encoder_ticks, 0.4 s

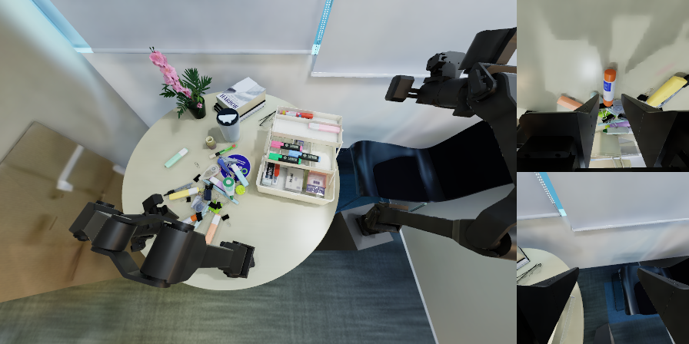R joints -22 70 74 -44 -1 1, 328 -360 285, 71 -27 -64, -38 -93 -2, 86. L joints 61 104 66 -69 15 -43, 159 425 48, 9 -36 -93, 96 28 -1, 32. Camera 12 182 652, 41 -10 -91, -23 -97 1
1799,2845,2893,1542,2041,2061,86,2739,3230,2801,1266,2219,1559,32

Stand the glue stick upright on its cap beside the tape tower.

1799,2845,2893,1542,2041,2061,86,2737,3255,2770,1324,2217,1565,32
